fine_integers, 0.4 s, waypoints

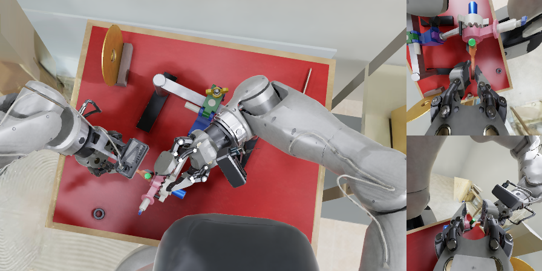R 254 108 253, -73 66 17, 64 57 52, 35. L 279 199 173, -17 -55 -82, -94 34 -3, 7. Camera 179 26 1255, 16 2 -99, 13 -99 0
25379,10778,25326,-1340,-14754,-10614,3502,27938,19923,17305,14969,-21436,5007,652

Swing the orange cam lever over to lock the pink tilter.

25668,11143,25872,-1187,-14762,-14363,3640,27952,19948,17298,14972,-21433,5003,0
